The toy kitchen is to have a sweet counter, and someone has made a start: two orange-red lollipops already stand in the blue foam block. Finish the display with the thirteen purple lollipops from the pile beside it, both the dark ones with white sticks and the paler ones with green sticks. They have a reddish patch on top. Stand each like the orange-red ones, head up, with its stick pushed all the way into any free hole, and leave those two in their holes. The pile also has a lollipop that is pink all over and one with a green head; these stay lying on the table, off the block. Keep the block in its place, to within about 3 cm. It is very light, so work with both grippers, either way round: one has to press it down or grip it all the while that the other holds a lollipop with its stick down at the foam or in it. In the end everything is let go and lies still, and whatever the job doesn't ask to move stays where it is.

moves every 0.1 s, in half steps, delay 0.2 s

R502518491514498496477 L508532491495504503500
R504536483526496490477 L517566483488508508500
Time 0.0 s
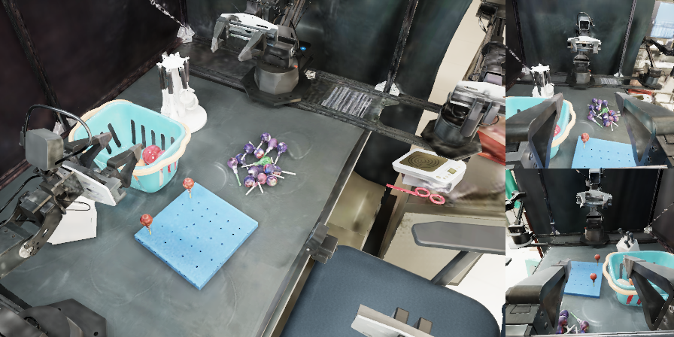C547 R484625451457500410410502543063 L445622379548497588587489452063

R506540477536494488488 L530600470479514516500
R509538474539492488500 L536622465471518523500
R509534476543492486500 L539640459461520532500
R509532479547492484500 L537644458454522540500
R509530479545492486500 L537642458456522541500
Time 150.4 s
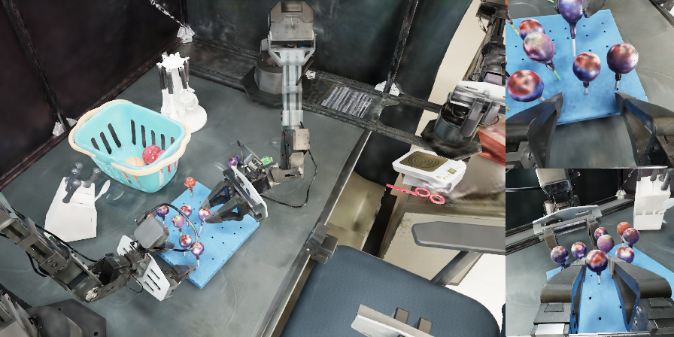C547 R472678380414504449450512586024 L463693365558557559571501429063

R498504496 L486520491491498508500
R499502492 L487518494492498506500
R501502493 L486520491492498506500
R499504494 L486520491492498506500
R501504498500498497490 L486520491492498506500
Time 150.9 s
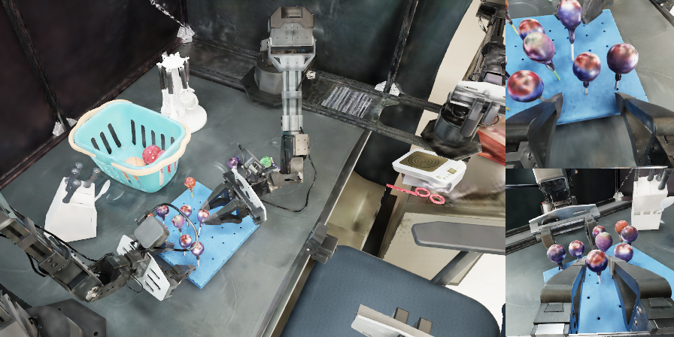C547 R472679380414503450450512586024 L463693365558557558571501429063

R502500501501498496490 L486520491492498506500
R502502501499498494490 L486522491492498506500
R500504500 L486522491492498506500
R498506496502500491490 L486522491492498506500
R495508493506500487490 L486522491492498506500
R488512490513500475490 L488520493492498506500
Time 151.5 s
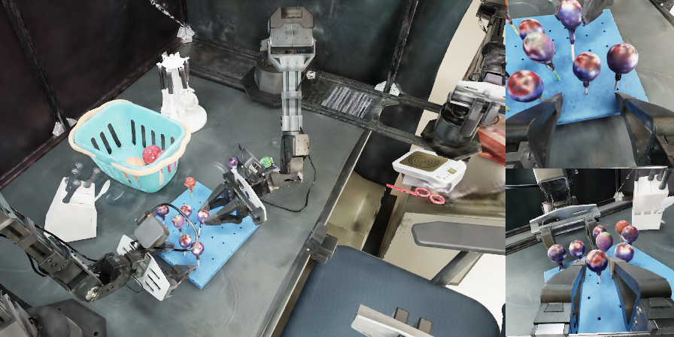C547 R472679380414503449450512586024 L463693365558557558571501429063

R483516486518500466490 L486522491492498506500
R482520488518500463490 L486522491492498506500
R485528487518500463490 L486522491492498506500
R491528492510500475490 L486522491492498506500
R496528499506500484490 L486522491492496506500
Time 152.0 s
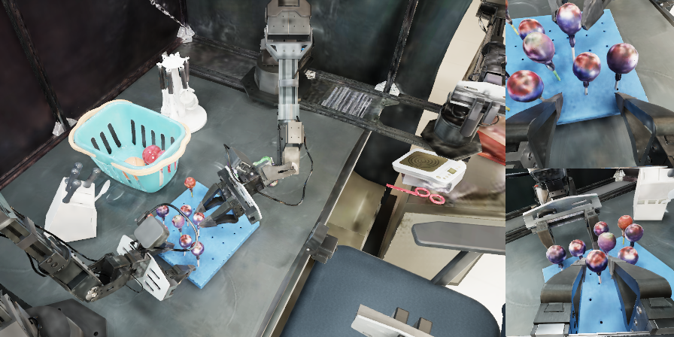C547 R469679377416525451452510587024 L463693365558557558571501429063

R499528502503500490490 L486520491492498506500
R499526502502500491490 L487522494492498506500
R500526500502500494490 L488522493492498506500
R499526502502500494490 L486522491492498506500
R500526503502500494490 L486522491492498506500
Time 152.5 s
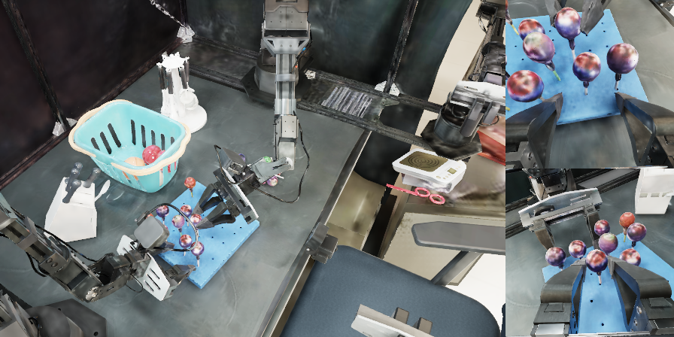C547 R469679377417528451452511587024 L463693365558557559571501429063

R497526503502500494490 L486522491492498506500
R500526503502500494490 L486522491492498506500
R508520506502500494490 L486522491492498506500
R515516510502498494490 L486520491492498506500
R511502512504496493490 L486520491492498506500
R511480509502494494490 L486520491492498506500
R518482510486496520490 L486520491492498506500
R524486509469500547490 L488520493492498506500
R523490503477498541490 L486520491492498506500
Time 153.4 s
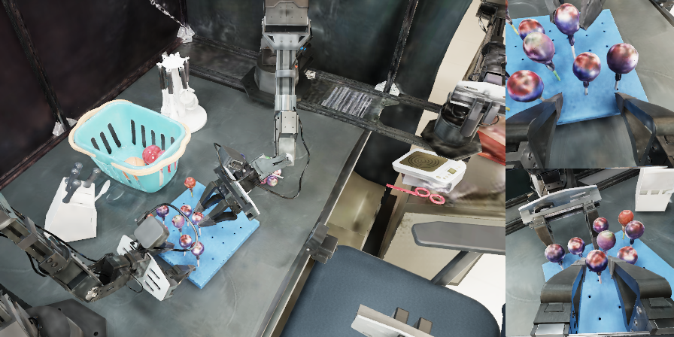C547 R470678379418527450451512587024 L463693365558557559571501429063

R517494498489496522490 L486520491492498506500
R504496498496498505490 L486520491492498506500
R496500502 L488520493492498506500
L486520491492498506500
L486520491492498506500
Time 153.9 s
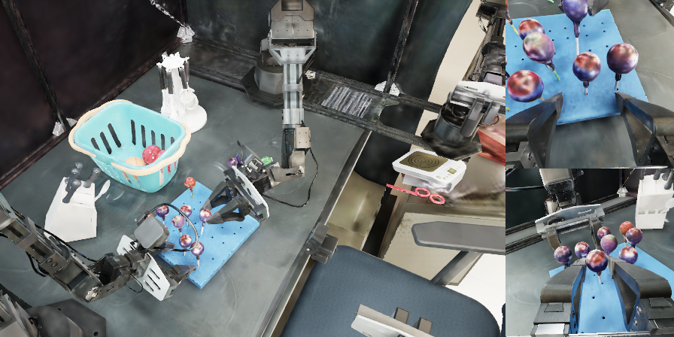C547 R473677379415507447448512585024 L463693365558557559571501429063

L486520491492498506500
L488518493492498506500
R496500502 L486518491492498506500
L486520491492498506500
L488522493492496506500
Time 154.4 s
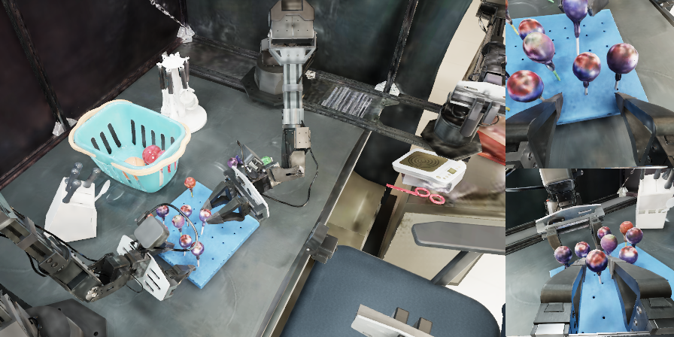C547 R473677379415507447448512585024 L463693365558557558571501429063

L486524491492498506500
L486526491492498506500
L487524494492498506500
L486522491492498506500
L486520491492498506500
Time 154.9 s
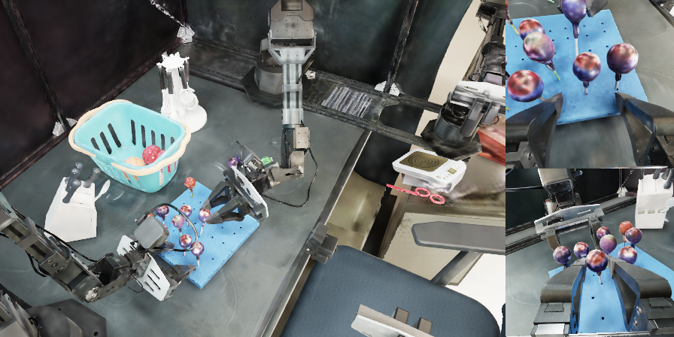C547 R473677379415507447449512585024 L464693365558557559571501429063

L486520491492498506500
R498498499497502503490 L486518491492498506500
R494504498496504507490 L486518491492498506500
R494506498498504506490 L486520491492498506500
R495506496 L486524491492498506500
R498502496 L486524491492498506500
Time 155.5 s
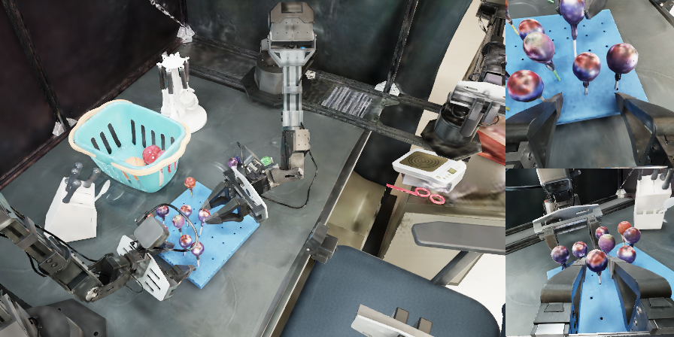C547 R473678379414505449449511586024 L463693365558557559571501429063

R499498494 L486524491492498506500
R499496494 L486524491492498506500
R498496496 L485522493492496506500
R500496497 L487520494491496508500
R498496496 L486520491491498508500
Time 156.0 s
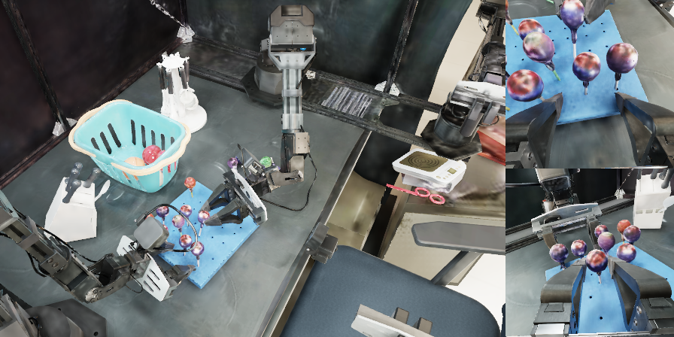C547 R472679379414505449450511586024 L463693365558556559570501429063

L486518491492498506500
L487518494492498506500
L486522491492498506500
L486524491492498506500
L487522494492496506500
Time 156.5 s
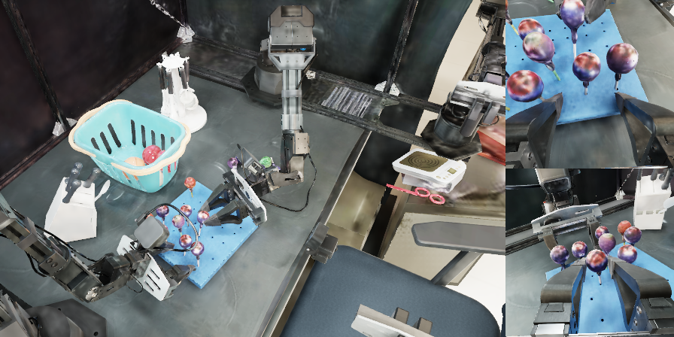C547 R472679379414504449450512586024 L463693365558557558570501429063

L485524493492496506500
L485522493492496506500
L487520494492498506500
L487520494492498506500
L486522491492498506500
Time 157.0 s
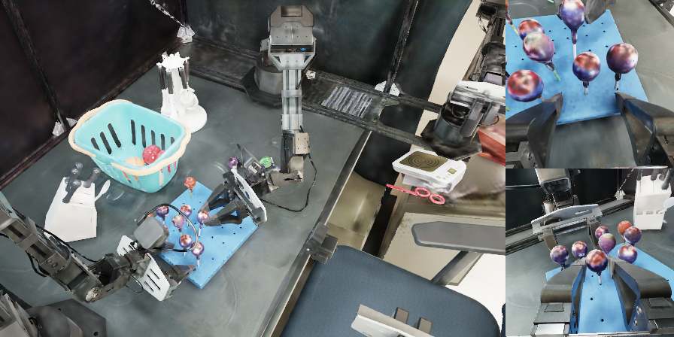C547 R472679379414504449450512586024 L463693365558557559571501429063

L486520491492498506500
L486520491492496506500
L486518491492498506500
L486518491492498506500
L485520493492496506500
L486524491492498506500
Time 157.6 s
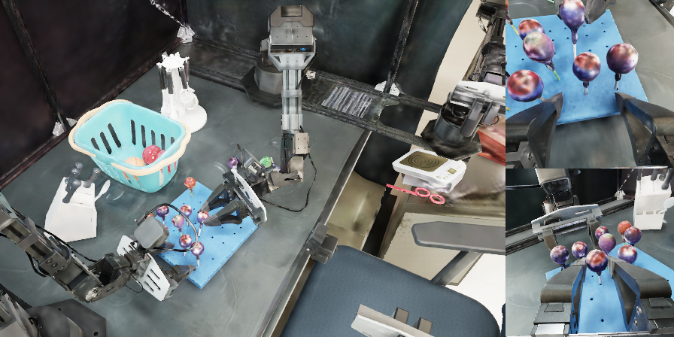C547 R472679379414504449450512586024 L463693365558557559571501429063

L485524493492496506500
R503502500 L485526493492498506500
R503508500 L488524493492498506500
R503508500 L486522491491498508500
R502510501 L486520491491498508500
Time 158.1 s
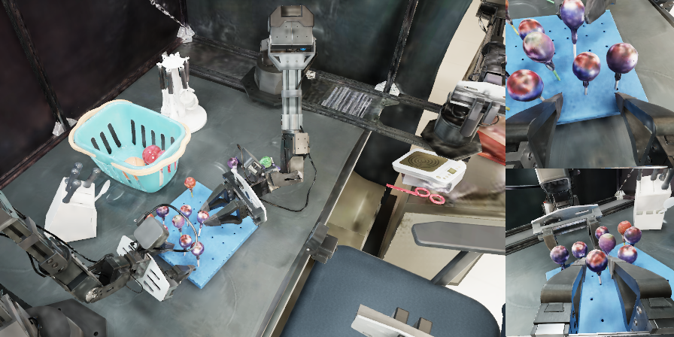C547 R472679379414504449450512586024 L464693365558556559571501429063

R503504503501498496490 L485520493491498508500
R505502504 L485520493492498506500
R503502505 L486520491492498506500
R503498505 L486520491492498506500
R500502503505500494490 L485520493492496506500
